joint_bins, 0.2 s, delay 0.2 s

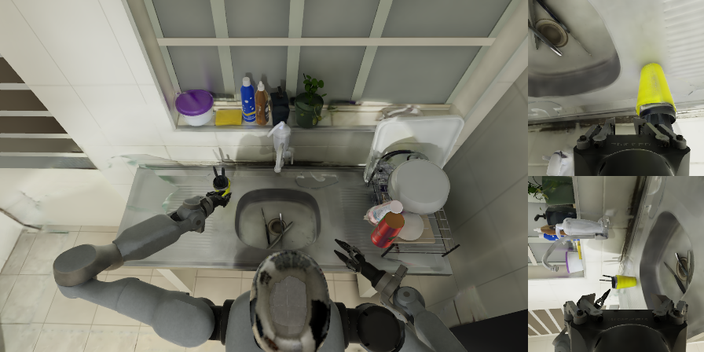R joints -143 35 62 128 125 -25 -22, 303 -205 193, 69 70 -17, -12 -12 -99, 85. L joints -40 -14 100 -119 78 -15 24, 540 229 159, 69 -29 -66, 33 94 -7, 29. Camera -101 30 1287, 54 3 -84, 3 -100 -2

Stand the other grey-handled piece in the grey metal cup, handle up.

128 128 128 128 128 128 128 216 138 82 116 148 82 137 161 70
